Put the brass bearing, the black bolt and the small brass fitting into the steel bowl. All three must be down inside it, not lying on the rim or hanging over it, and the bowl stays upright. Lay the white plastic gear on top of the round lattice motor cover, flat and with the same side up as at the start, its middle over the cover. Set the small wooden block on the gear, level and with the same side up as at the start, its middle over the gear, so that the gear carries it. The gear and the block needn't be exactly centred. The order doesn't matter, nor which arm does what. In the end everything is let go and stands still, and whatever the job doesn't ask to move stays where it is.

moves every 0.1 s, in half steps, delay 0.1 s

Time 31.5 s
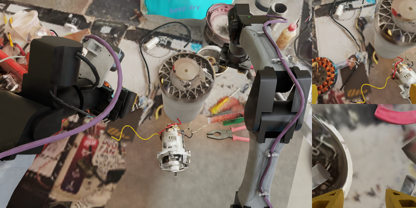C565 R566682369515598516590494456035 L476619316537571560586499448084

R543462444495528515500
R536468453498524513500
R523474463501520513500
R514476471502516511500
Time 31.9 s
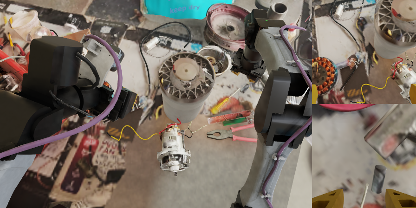C565 R575684360513599508582494443035 L476619316537571560586499448084

R509474481504512510500
R506466492507508507500
R501466499510506507500
R497470503510506507500
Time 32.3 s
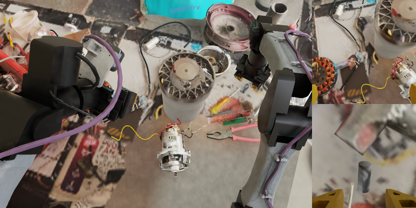C565 R577686357512599504579493439035 L476619316537571560586499448084

R496474504510506507500
R497476508511506506500
R498480510511506506500
R498478510511504506500
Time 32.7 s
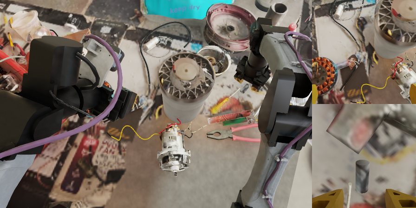C565 R577688356511599503577493437035 L476619316537571560586499448084

R500474511511504506500
R498470513511502506500
R498470513510502505500
R497470511510500505500
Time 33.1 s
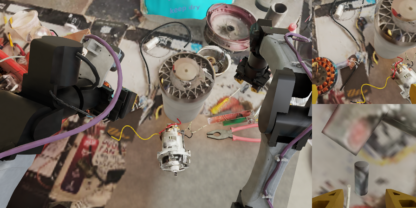C565 R577688356510599503577494436035 L476619316537571560586499448084

R497470511510500505500
R500470511510500505500
R500470511508500503500
R501474510508500500500
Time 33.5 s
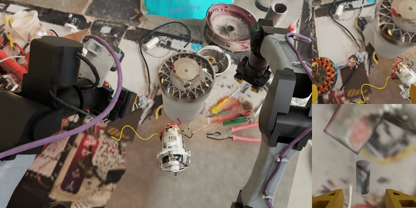C565 R577687356508600504576497435035 L476619316537571560586499448084

R500480508506500500500
R500488506
R498496504
hold
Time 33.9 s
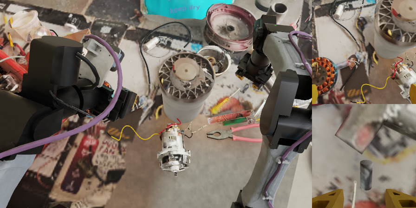C565 R577684357508599508576499435035 L476619316537571560586499448084

R499504496
R499504496
R499504496
R499504496
R499504496
R499504496
R499504496
R500504497
R500504497
hold
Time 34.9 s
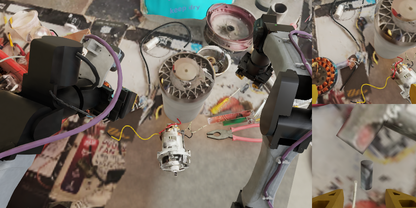C565 R577684357508599508576499435035 L476619316537571560586499448084

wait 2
R501516499503500500500
R503528497504502502500
R503542497506502503500
R504544502508504503500
R505536509513504502500
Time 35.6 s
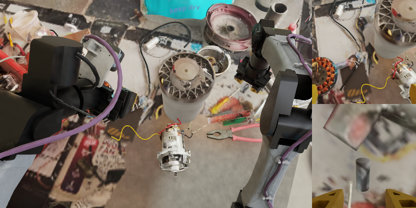C565 R576689355507600505576498435035 L476619316537571560586499448084

R506528516513502502500
R505522517511502500500
R505520517510502499500
R504524510508502500500
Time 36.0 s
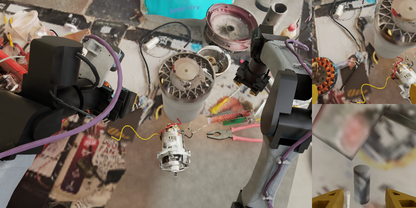C565 R577692356507599508575500434035 L476619316537571560586499448084

R504530504
R504532504
R504524507
R504520507
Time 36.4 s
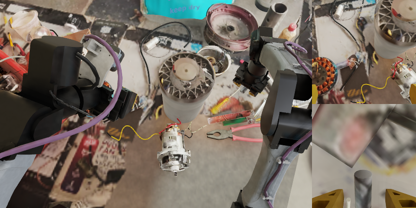C565 R577694356507599509575501434035 L476619316537571560586499448084

R503520503
R503522500
R503522500
R503518500
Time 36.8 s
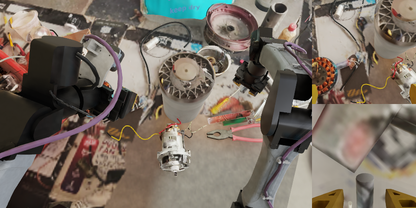C565 R577695356507599510575502434035 L476619316537571560586499448084

R503512503
R500508503
R499508499
R499508496
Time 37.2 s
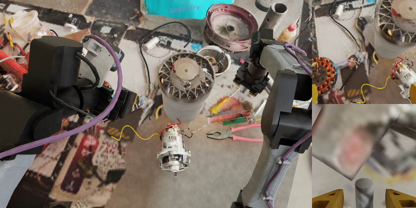C565 R577695357507599512575503434035 L476619316537571560586499448084

R499508496
R499506496
R500506497
R499506496497500500470
R499506496497500500470
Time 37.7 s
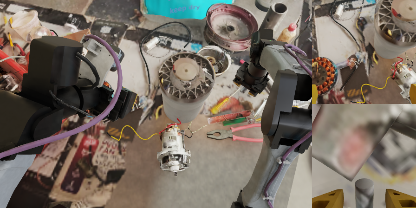C565 R577696357507599512575503434019 L476619316537571560586499448084

R497506497497498500487
R497506497497498500491
R497506497497498500491
R497506497497498500491
R497490497
R499476496
R493450501499496499490
R487424507501494499490
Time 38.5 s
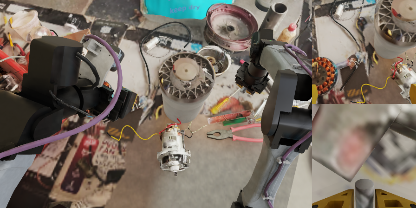C565 R577695356507599511575502434015 L476619316537571560586499448084

R465406530507486496490
R440400550512478492490
R425410560515472489490
R427428562513470488490
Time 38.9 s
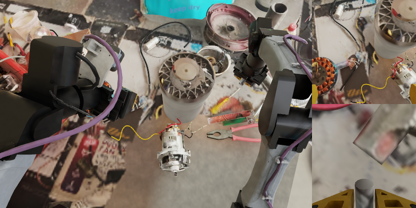C565 R572686362507599516578505438015 L476619316537571560586499448084

R447454549509474486490
R458466549509476483490
R459466553514474482490
R452458566518472481490
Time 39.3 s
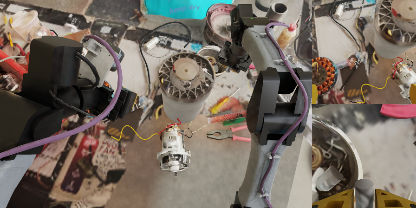C565 R560682372507597523586505449015 L476619316537571560586499448084

R450464570521472481490
R455472566522474483490
R469480552518480484490
R485488546519484485490
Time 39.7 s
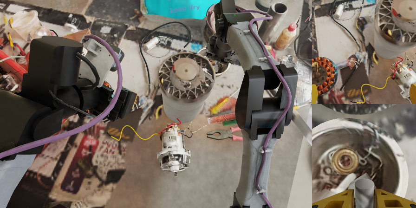C565 R552683379508596527591503459015 L476619316537571560586499448084

R495488542522486485490
R500490538522488488490
R500494530519490488490
R497488527517490489490
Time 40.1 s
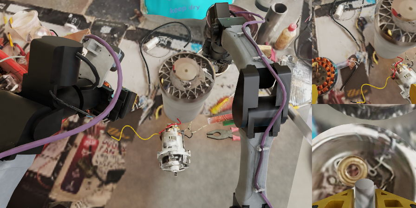C565 R551687381510595531593502464015 L476619316537571560586499448084

R497484527519490491490
R498484524519490491490
R498488518516492491490
R500490508510492491490
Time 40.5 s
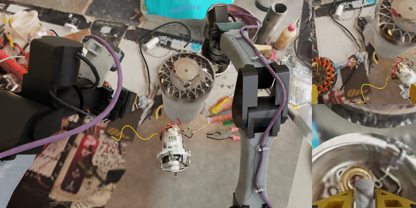C565 R551690384510593536594503466015 L476619316537571560586499448084

R501478507509494492490
R501472507507494490490
R501470507507494490490
R501470507507494490490
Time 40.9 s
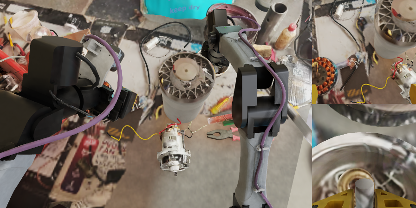C565 R551691384510593536594503467015 L476619316537571560586499448084

R503470506509496492490
R503472506509496492490
R503472506507496493490
R503472506506498495490
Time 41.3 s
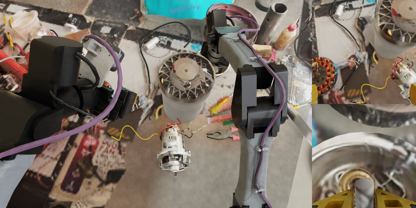C565 R551691384511592537595501469015 L476619316537571560586499448084

R503474506506498497490
R500474506
R500474506
R498478504
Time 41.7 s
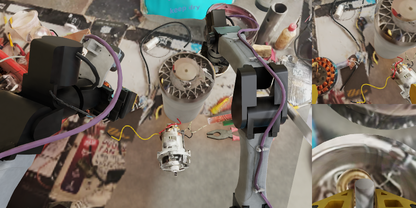C565 R551690384513592538595499470015 L476619316537571560586499448084

R497486503
R499494501
hold
hold
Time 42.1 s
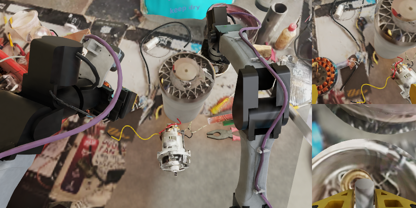C565 R551688385513591540595500470015 L476619316537571560586499448084

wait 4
R499502501499500501514
R499502501499500501507
R499502501500500500505
hold
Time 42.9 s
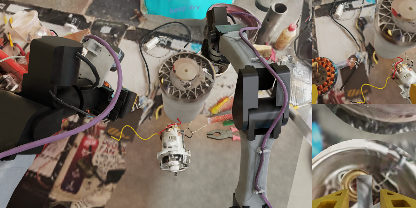C565 R551688385513591540595500470024 L476619316537571560586499448084

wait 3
R499488501
R499474501
R506452500503500500500
R512438495
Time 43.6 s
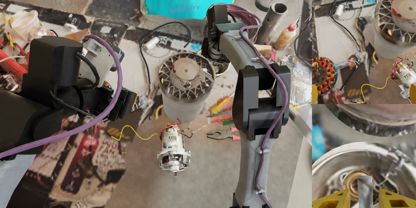C565 R551685386512590541595501470022 L476619316537571560586499448084

R540440488509496498500
R567438487516492496500
R561454487514492498500
R578476496520492495500
